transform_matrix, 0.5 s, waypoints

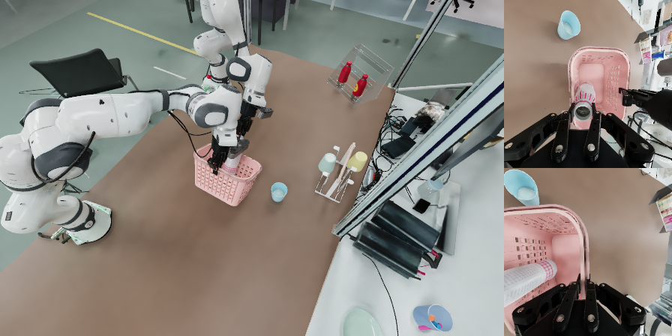R 413 -100 237, 0 -42 -91, 1 -91 42, 14. L 408 88 243, 0 -62 -79, 1 -79 62, 38. Camera 785 -458 1060, -26 46 -85, 87 50 0
right matrix: 1.000 0.005 0.000 0.413 0.005 -0.906 -0.422 -0.100 -0.003 0.422 -0.906 0.237; gripper: 0.014
left matrix: 1.000 0.013 -0.002 0.408 0.009 -0.786 -0.618 0.088 -0.009 0.618 -0.786 0.243; gripper: 0.038

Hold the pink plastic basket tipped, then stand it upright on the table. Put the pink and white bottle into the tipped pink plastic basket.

right matrix: 1.000 0.005 0.000 0.413 0.004 -0.907 -0.422 -0.100 -0.002 0.422 -0.907 0.237; gripper: 0.000
left matrix: 1.000 0.011 -0.002 0.410 0.008 -0.783 -0.622 0.065 -0.008 0.622 -0.783 0.211; gripper: 0.000
